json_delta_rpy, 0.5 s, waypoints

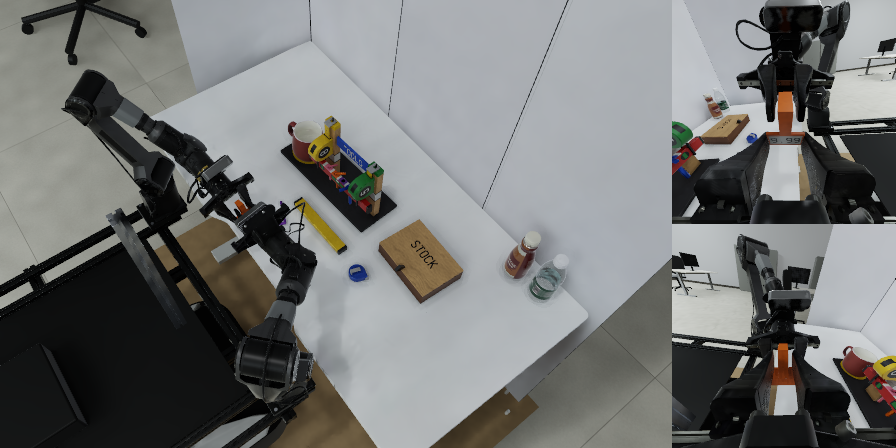R 95 3 224, -5 98 -20, 99 8 13, 22. L 100 14 181, 10 -98 -15, -99 -8 -13, 39. Camera -151 -672 1291, 31 42 -85, 81 -59 0

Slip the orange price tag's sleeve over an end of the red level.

{"right": {"position": {"x": 4.2, "y": -32.6, "z": 6.4}, "rotation": {"roll": 0.0, "pitch": 0.0, "yaw": -0.3}, "grip": 0.23}, "left": {"grip": 0.00}}
